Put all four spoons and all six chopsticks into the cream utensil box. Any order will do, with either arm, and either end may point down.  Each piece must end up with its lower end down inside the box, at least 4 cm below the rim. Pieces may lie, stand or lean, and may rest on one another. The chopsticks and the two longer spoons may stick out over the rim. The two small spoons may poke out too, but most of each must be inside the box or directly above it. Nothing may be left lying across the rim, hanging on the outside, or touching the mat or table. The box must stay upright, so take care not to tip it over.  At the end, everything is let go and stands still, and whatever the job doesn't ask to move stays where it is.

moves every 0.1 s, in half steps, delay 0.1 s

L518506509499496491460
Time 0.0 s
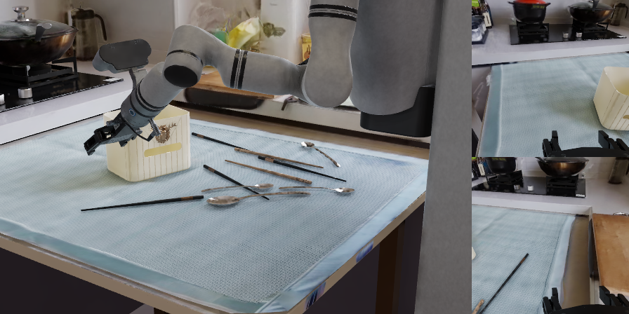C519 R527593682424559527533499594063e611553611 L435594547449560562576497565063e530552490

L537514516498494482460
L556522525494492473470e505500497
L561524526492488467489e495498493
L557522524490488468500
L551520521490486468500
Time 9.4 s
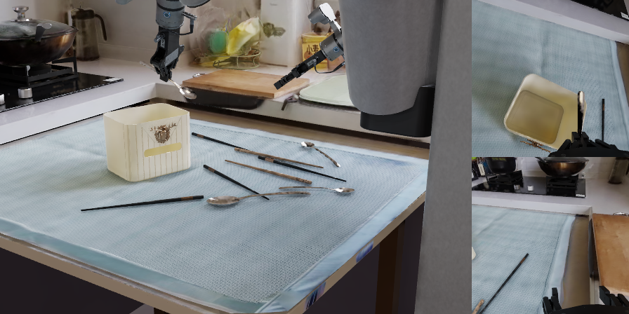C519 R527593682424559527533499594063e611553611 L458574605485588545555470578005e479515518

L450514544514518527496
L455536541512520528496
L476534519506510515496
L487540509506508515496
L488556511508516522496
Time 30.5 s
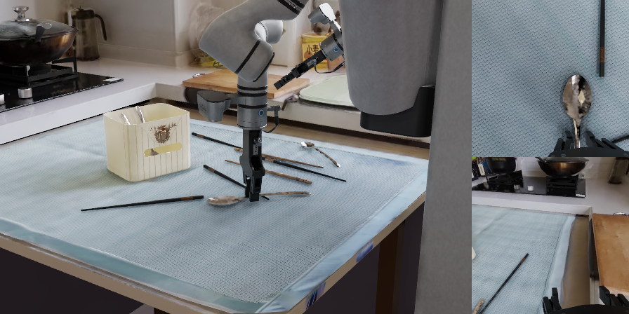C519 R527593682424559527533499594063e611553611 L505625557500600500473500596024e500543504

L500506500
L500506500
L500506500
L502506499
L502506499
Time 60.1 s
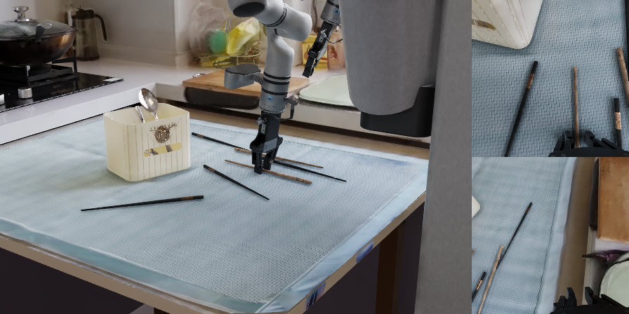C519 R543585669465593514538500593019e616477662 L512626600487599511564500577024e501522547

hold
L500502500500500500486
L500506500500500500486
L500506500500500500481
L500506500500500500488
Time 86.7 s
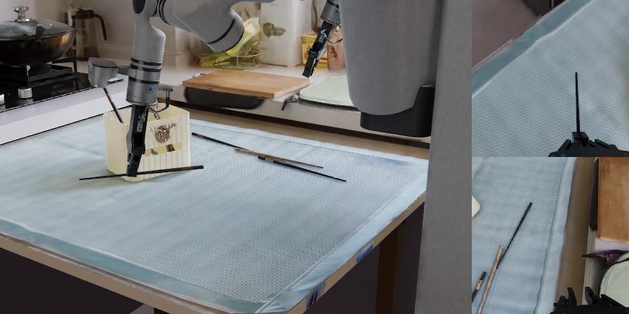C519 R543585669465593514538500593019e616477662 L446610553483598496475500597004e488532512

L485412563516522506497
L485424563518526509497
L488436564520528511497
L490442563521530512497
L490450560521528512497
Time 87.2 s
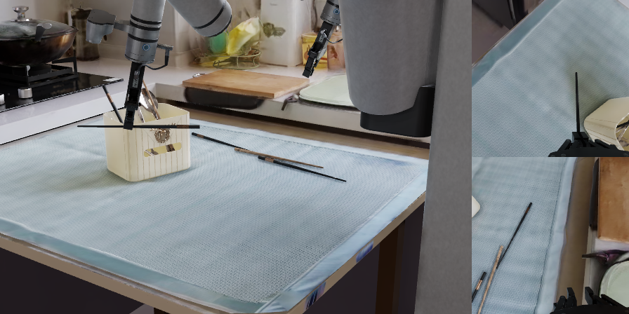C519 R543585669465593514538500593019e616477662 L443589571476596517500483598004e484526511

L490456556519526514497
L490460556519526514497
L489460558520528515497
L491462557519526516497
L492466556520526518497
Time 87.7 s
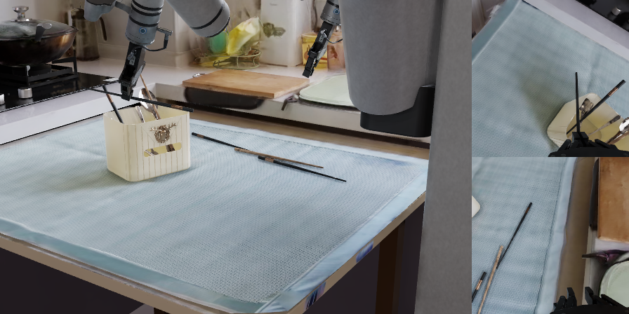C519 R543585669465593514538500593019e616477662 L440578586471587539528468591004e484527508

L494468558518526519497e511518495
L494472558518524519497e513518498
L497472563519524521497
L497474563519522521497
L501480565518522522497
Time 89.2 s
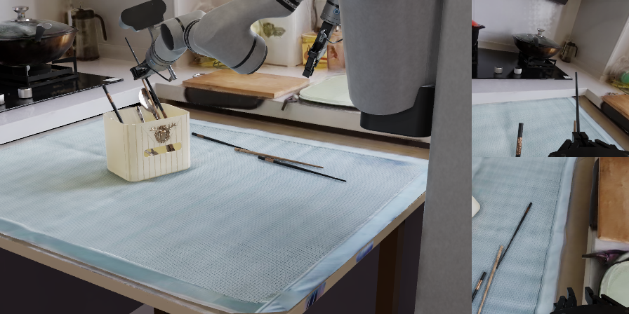C519 R543585669465593514538500593019e616477662 L445577625466540585586477545004e497540506

L519552482508504512497
L511536485508504512497
L503516491503502508497
L503508493
L507512493e496496501
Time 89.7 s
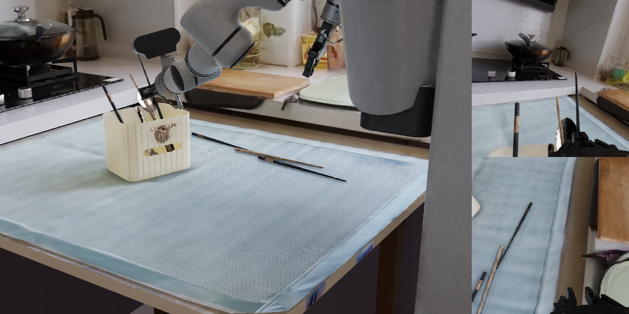C519 R543585669465593514538500593019e616477662 L449586623466532588590482541004e492536503

L510522490501502502497e496494501
L505514494
L507510495
L509512496
L508516494
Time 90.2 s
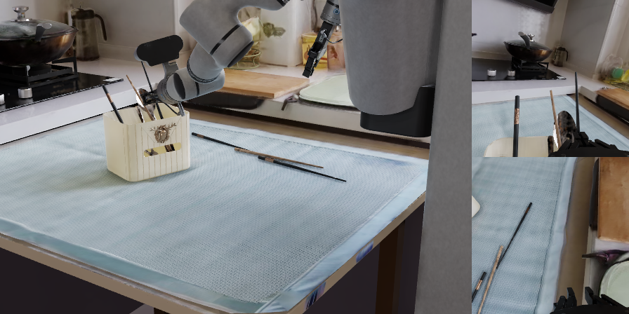C519 R543585669465593514538500593019e616477662 L451589621466531589590483540004e492536503

L508514494
L505508497
L504504499500500500517
L504502499500500500517
L503500501500500500513
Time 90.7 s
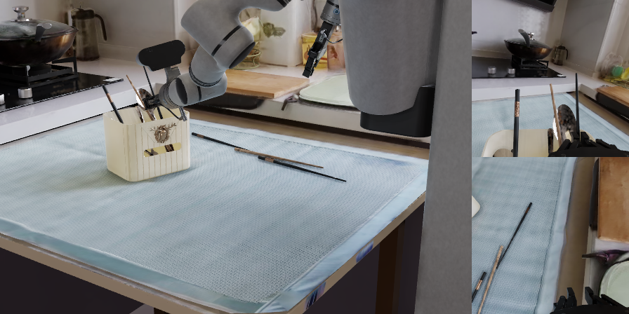C519 R543585669465593514538500593019e616477662 L451591620466531589590483540012e492537502

hold
hold
hold
hold
hold
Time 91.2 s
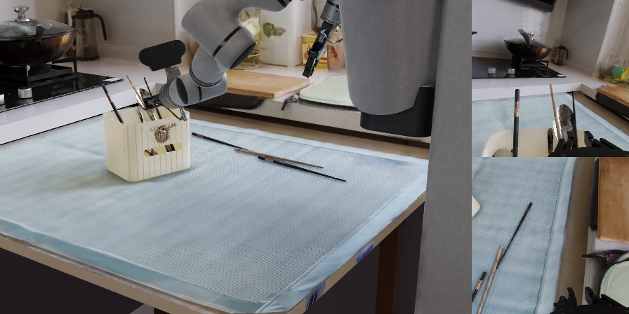C519 R543585669465593514538500593019e615478662 L452591620466531589590483540020e494538502

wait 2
R493512483498500497500 L503484476495498496500
R486524466494502492500 L505468455489496495500
R479532451492504488500 L500476432488492489500
R477534448493504486500 L501496420483492485500
R477534445493502486500 L501498420479494490500
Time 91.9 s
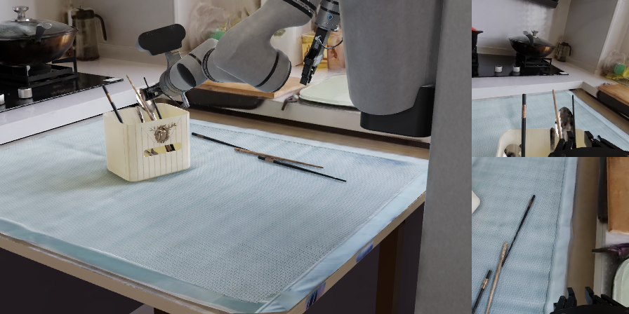C519 R541590662471595512541501591019e609483664 L453585611466539586588482543020e506546494

R483524461493502490500 L498496448487496495500
R486524461492502488500 L498502448484496494500
R484532455491506484500 L496502435480496492500
R478536440489506484500 L491500424478494493500
R485524457492502488500e457536493 L495504447484496494500
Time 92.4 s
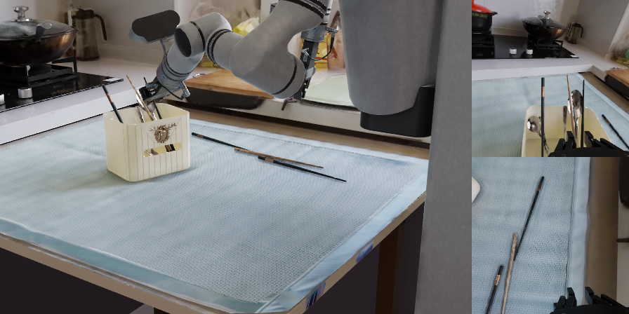C519 R536597652483598506545502589019e594491664 L453584595466554577585483550020e510546487

R487524460492504488500e456536489 L494502448484496494500
R483532454490506482500 L495504436480494492500
R479536441489506481500 L489502427475494493500
R477536438489506481500 L491506426474494491500
R480538439489506481500 L491504426475494493500
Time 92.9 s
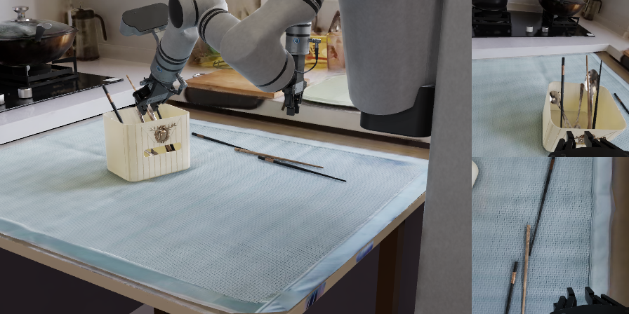C519 R531606640499600499551502586019e577501659 L451586578467571563580486558020e505541482

R479536437490504482500 L491506426477494491500
R481538440491504484500 L491506426477494491500e479480490
R480538443491504484500 L489506427477492491500e479480495
R482538442494502485500 L492508428477492491500
R489524456496500491500 L493504454485496496500
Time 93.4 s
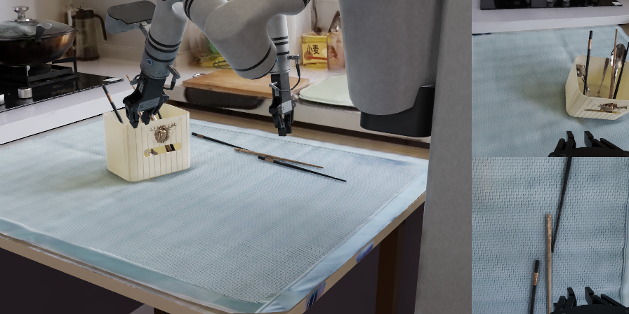C519 R526615628512599492556500583019e563510648 L449588559470584545576493565020e500535478

R491520465 L492506452487496495500
R491520480 L493508444485496493500
R489520476499500498500 L490508439485494496500
R489516481 L493506451488496496500
R495510486 L496504469493498497500
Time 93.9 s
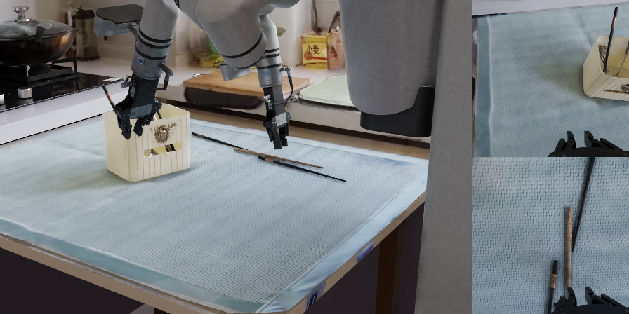C519 R523620622515599491556499583019e557514641 L448590546472590534573497568020e497531475

R499504491 L495502475494498499500
L496504476496498498500
L495504475496498498500
L497504478496498498500
L498502482
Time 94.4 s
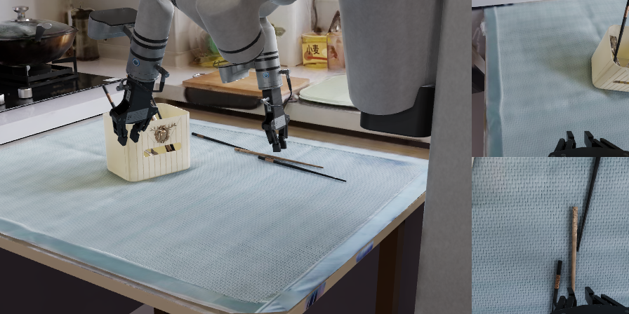C519 R523620621515598491556500583019e557515640 L447590541473592530572498569020e497529474

L497502485496498498500
L497502485
L496502488497498499500
L498502487
L498502489
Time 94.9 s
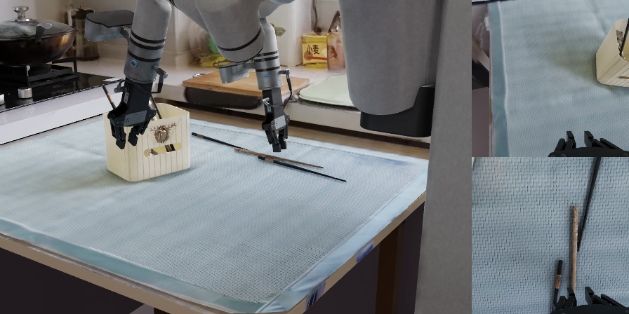C519 R523620621515598491556500583019e557515640 L447591538474592528571499570020e497529473

L498500494
hold
hold
R499506498
R496512498500502500500
R498514497
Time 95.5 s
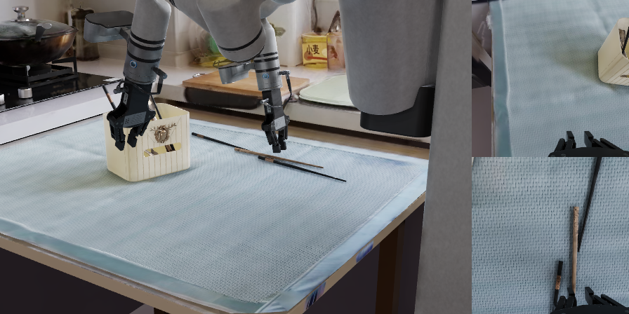C519 R523621621515598491556500583019e556515639 L446591537474593527571499570020e497529472

R498508497500502500500
R499510498
R498512501
R499514498500502500500
R502510499
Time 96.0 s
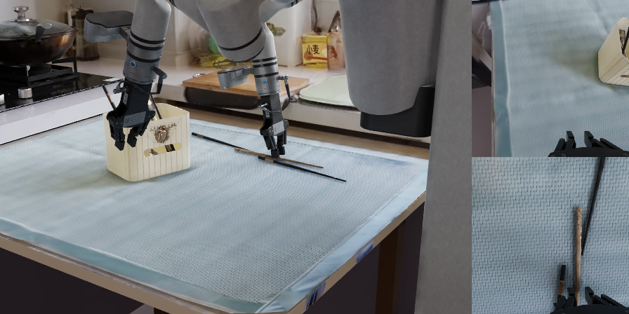C519 R522624620514598490557500582019e556517637 L446591537474593527571499570020e497529472

R502506499
R501506502
R501506502
R501506502
R501506502
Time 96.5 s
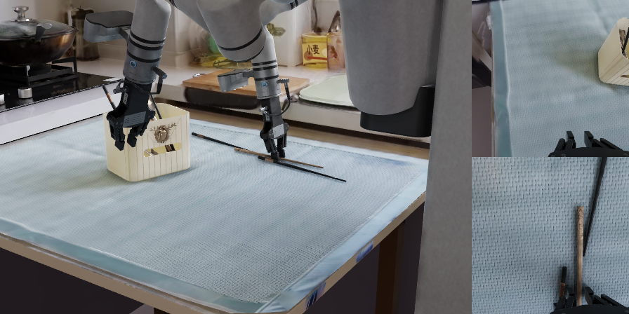C519 R522625620514598490558500582019e556518636 L446591537474593527571499570020e497529472

R501506502
R500500500
hold
R500498500
hold
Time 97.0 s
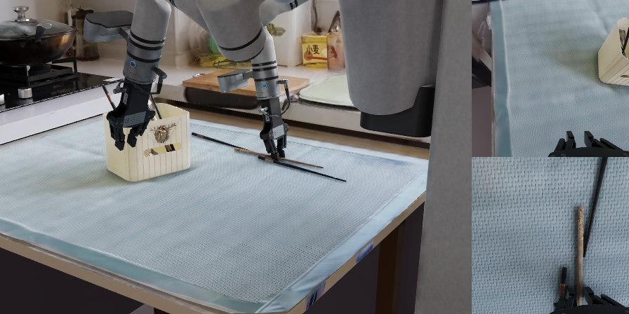C519 R522626620514598490558500582019e556518636 L446591537474593527571499570020e497529472

R501502502500500500491
R499504503500500500491
R499504503500500500484
R502504499500500500489
hold
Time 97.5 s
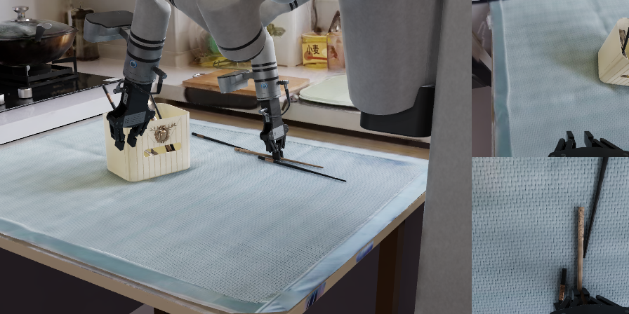C519 R522626620514598490557500582005e556518636 L446591537474593527571499570020e497529472

hold
R502486499
R502472499
R499448506
R496430505
R496452505
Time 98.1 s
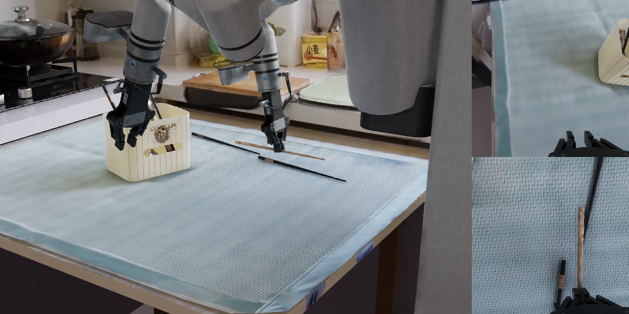C519 R523619620515598490557500582005e556515639 L446591537474593527571499570020e497529472

R497482507
hold
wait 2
R486478500
R473456499
R447432497501500504496
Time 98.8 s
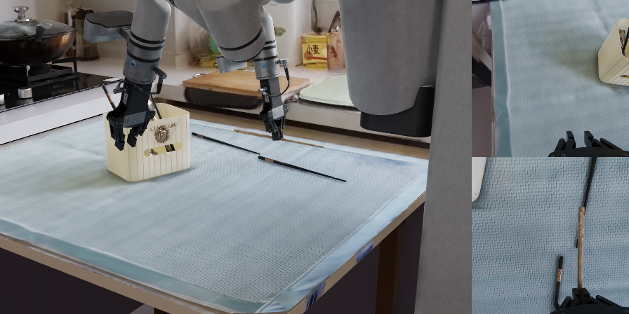C519 R520611620514598490557500582005e555509641 L446591537474593527571499570020e497529472

R434420499503500508496
R421418501505498518496
R419422502509498523496
R414426506512498528496
R410428506512498531496
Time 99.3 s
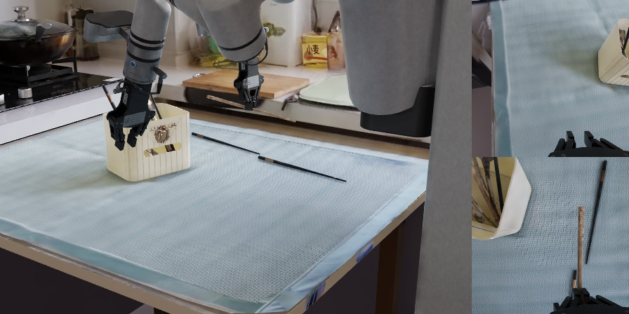C519 R501592620499600496557504582005e551498639 L446591537474593527571499570020e497529472

R407432506511498534496
R405434507514498534496
R416444505512496531496
R426454502511498526496e497494495
R435462504510500525496e497500495
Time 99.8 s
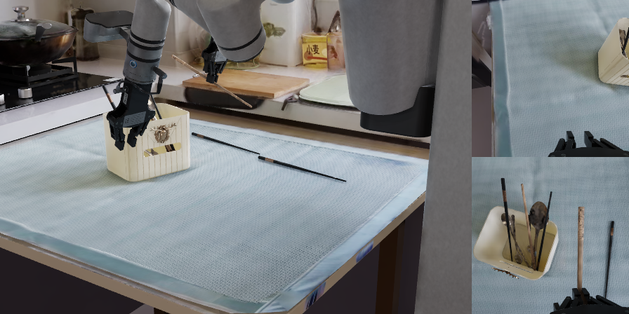C519 R480577621473596505554511583005e550491638 L446591537474593527571499570020e497529472

R436468498511496524496
R433470498511496524496
R433472498509498523496
R433478495509498523496
R429484495510498522496
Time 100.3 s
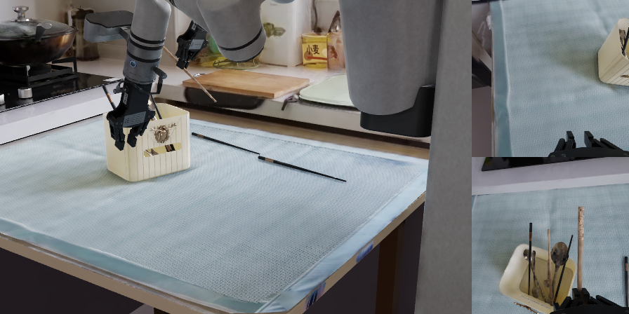C519 R465570621455589512551514585005e548491636 L446591537474593527571499570020e497529472

R429486493510498522496
R430502487510498522496
R430518483510496522496
R445522480509496516496
R463538477509498516496
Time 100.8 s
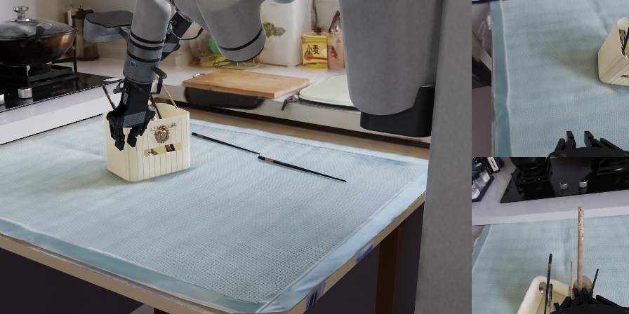C519 R447570620439577519547516587005e544495628 L446591537474593527571499570020e497529472

R471556476508498519496e497562471
R481564472507496514496e501568470
R496566476506498513496
R503562476506498513496
R508560480507496510496
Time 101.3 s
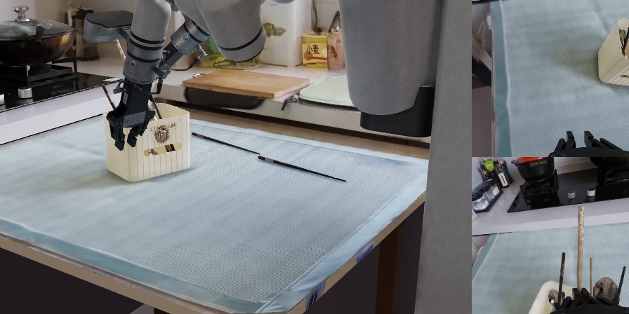C519 R441583615428566523545518588005e543508621 L446591537474593527571499570020e497529472

R505546482506498508496
R504530488
R504524488
R505522494
R507524493
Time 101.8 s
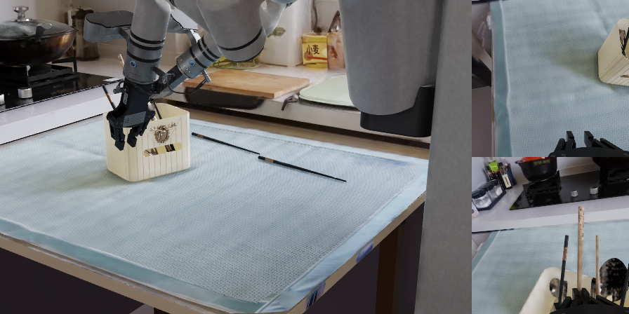C519 R442591612425562525543517588005e545516617 L446591537474593527571499570020e497529472

R505520494
R505516494
R505516497
R505516497
R505516497
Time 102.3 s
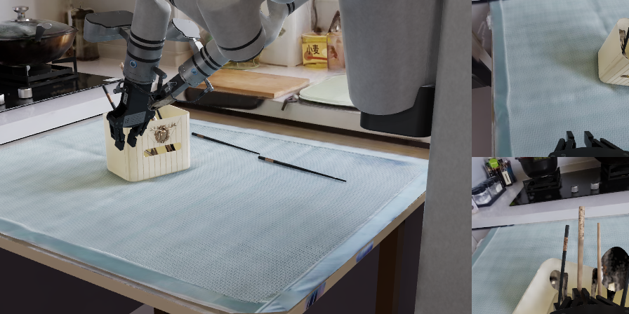C519 R444596611425562525543517588005e545518615 L446591537474593527571499570020e497529472

R503508498500498500516
R502504499500498500516
R501500502501500502513e494492499
Re495492496
R497498499
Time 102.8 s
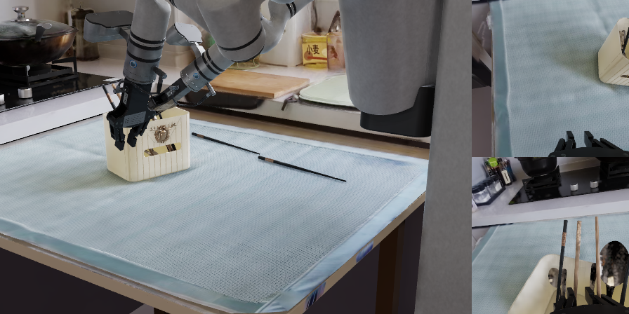C519 R444597610425561525543517589019e545519615 L446591537474593527571499570020e497529472

hold
hold
hold
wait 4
R510474500497500495500
R520450501495502489500
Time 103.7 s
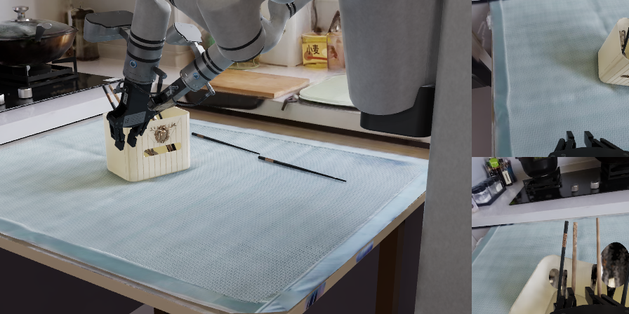C519 R445596609426563523542517589020e545516617 L446591537474593527571499570020e497529472

R536442509493506486500
R553454510490506482500
R557464505489504484500
R559476508490504482500
R568490507488504479500
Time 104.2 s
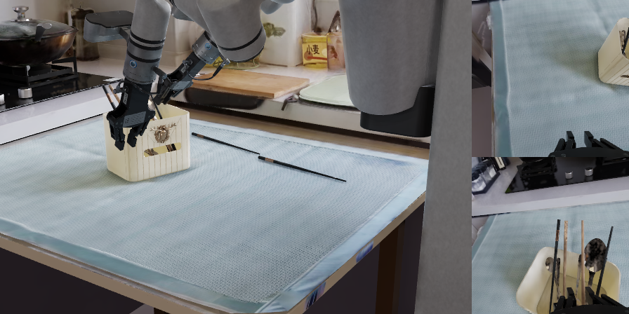C519 R458586608437575519546517587020e545506628 L446591537474593527571499570020e497529472

R571498505487506477500e519492538
R569506506489506476500e518500534
R573516503487506475500
R567514502487506477500
R564516502488506479500
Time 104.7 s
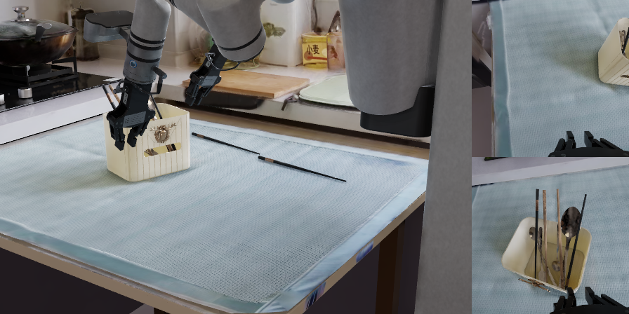C519 R474588608453587512552516584020e548503635 L446591537474593527571499570020e497529472

R569520501489504476500
R559518501490504478500
R557520502490506478500
R563526500487506475500
R560526502489506476500
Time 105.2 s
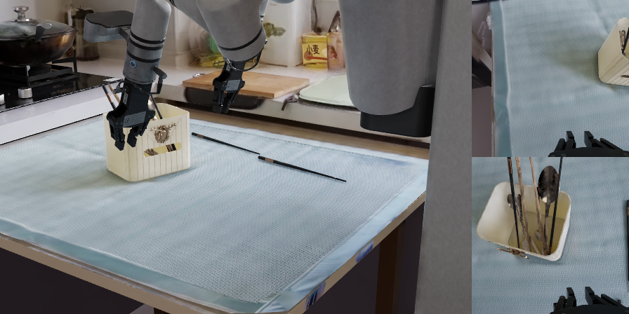C519 R492594607475597503558513581020e551504639 L446591537474593527571499570020e497529472

R559526501490506478500e512524506
R563530500491506477500e513528505
R565532496490506475500
R563532496490504478500
R563536496490504478500
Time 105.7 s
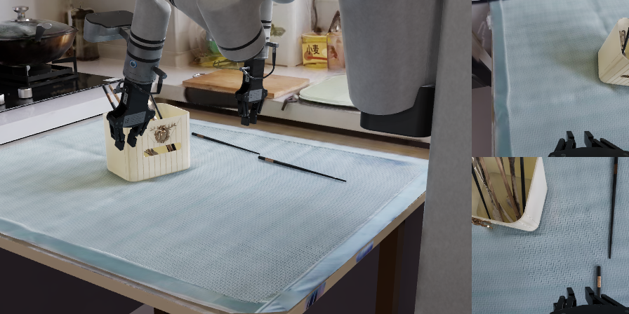C519 R507601606494600496563507577020e554508640 L446591537474593527571499570020e497529472

R568540497491504477500
R545526498494504485500
R542528498495504486500
R547534497495502486500
R551538496495502486500
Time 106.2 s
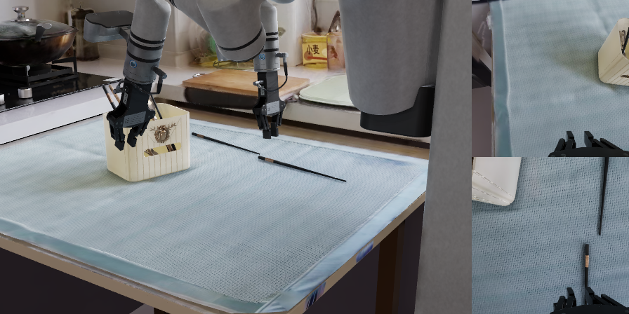C519 R518609606507599491565503576020e556513640 L446591537474593527571499570020e497529472

R539530497498502489500
R524518500498502494500
R518516498
R514520500
R513520501
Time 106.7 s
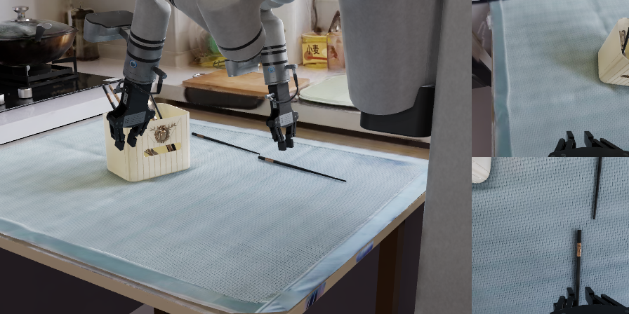C519 R526615606513599489566500575020e558517640 L446591537474593527571499570020e497529472

R510516500
R510514500
R510512500
R509512499
R509514499
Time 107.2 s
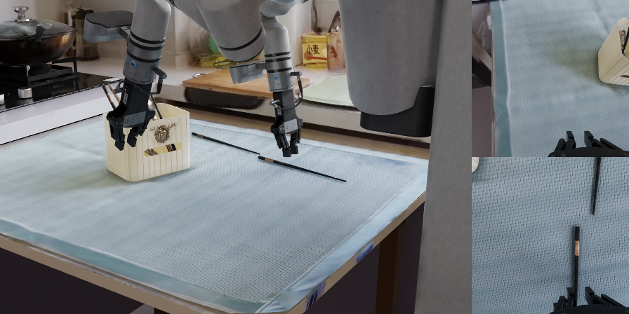C519 R528618606513599489566500575020e560519641 L446591537474593527571499570020e497529472

R507510500
R503504501
hold
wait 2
R500506500
R500512500500498500500
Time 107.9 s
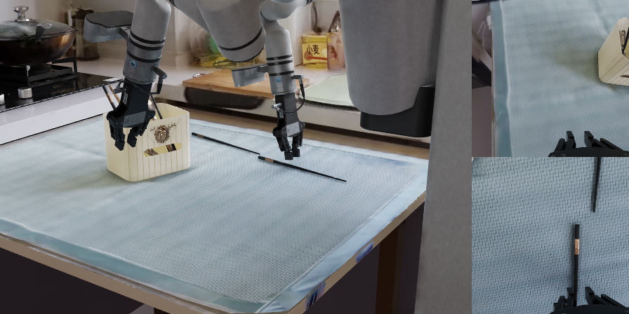C519 R529620605513598489566500575020e560520640 L446591537474593527571499570020e497529472

R503514501
R503514501
R502510499
R502512499
R502514499
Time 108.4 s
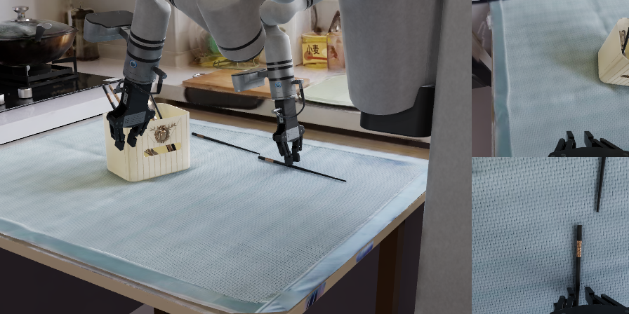C519 R529623605513598489566500576020e560521639 L446591537474593527571499570020e497529472

R503512501
R503506501
R501506502
R501506502
R500506500
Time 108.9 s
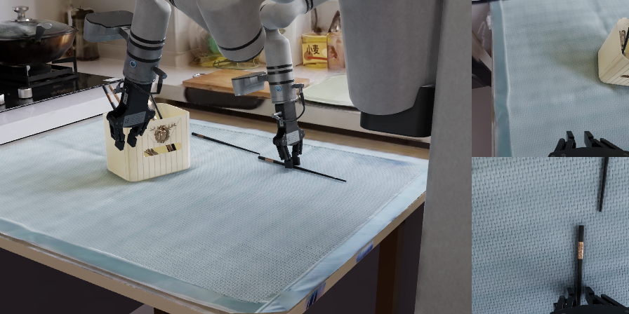C519 R529625605513598489566500575020e560522639 L446591537474593527571499570020e497529472

R502506499
R503506501
R501506502
R500500500
hold
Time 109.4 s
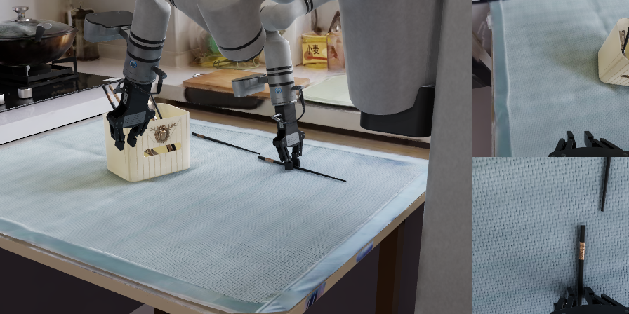C519 R529626605513598488566500576020e560523638 L446591537474593527571499570020e497529472

R500498500
hold
R500502500500500500490
R501504502500500500490
R501504502500500500483
